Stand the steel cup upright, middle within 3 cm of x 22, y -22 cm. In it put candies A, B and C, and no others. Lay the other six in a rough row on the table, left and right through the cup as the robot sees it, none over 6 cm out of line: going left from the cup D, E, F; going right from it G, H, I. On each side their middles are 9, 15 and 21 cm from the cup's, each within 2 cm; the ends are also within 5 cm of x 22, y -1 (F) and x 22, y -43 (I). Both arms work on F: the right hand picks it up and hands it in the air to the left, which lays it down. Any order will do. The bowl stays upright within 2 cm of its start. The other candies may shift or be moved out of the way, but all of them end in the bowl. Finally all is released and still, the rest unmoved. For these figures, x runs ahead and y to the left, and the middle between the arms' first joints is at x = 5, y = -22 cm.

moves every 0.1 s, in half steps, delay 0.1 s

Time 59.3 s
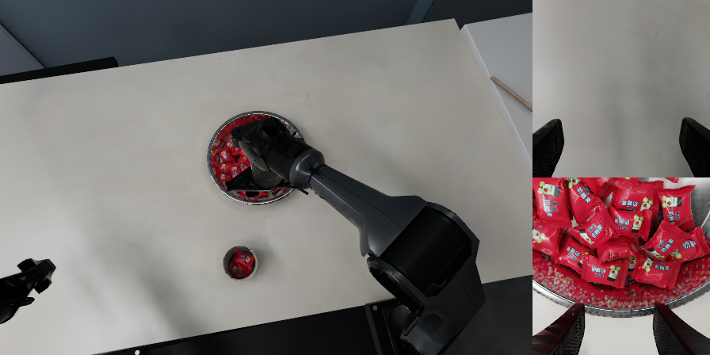C572 R500674304502600499595499530048 L395654257488591540582486555084

R518508559500488500500
R517506549500490500500
R516504541500492500500
R517504539500492500500
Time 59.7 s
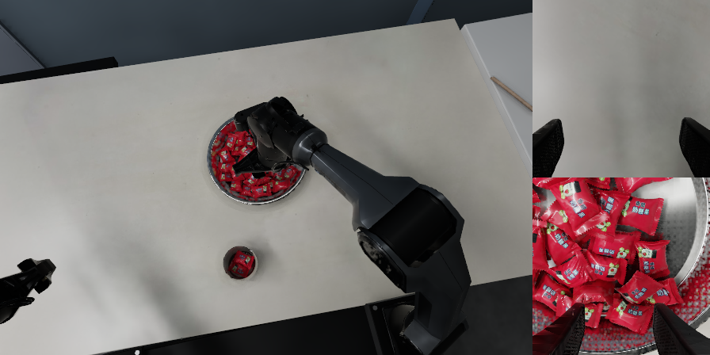C572 R502676313501600500593499537048 L395654257488591540582486555084

R516502533498494500500
R514502528
R513500522498496500500
R511500520
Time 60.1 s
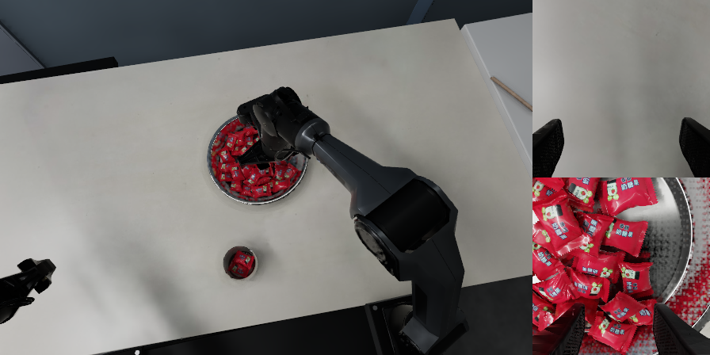C572 R504678319501600500591499541048 L395654257488591540582486555084

R511500520498496498500
R509500520
R510500518
R510498514
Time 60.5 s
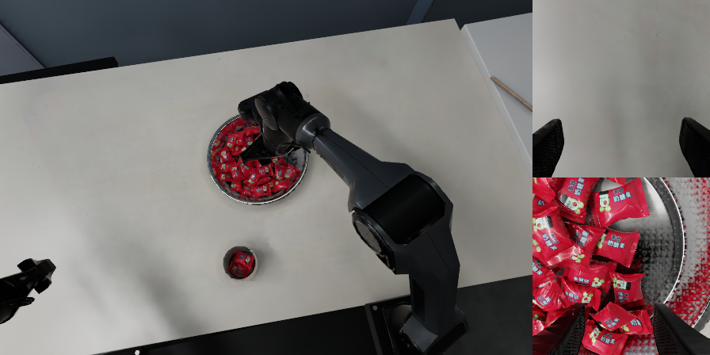C572 R505679322501600500590499543048 L395654257488591540582486555084

R509496507
R507496505
R505496505
R505496505
R508496503
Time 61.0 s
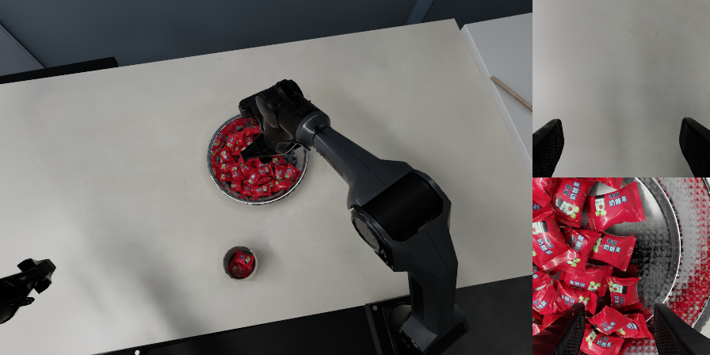C572 R506679323501600500590499543048 L395654257488591540582486555084

R506496503
R504498503
hold
hold
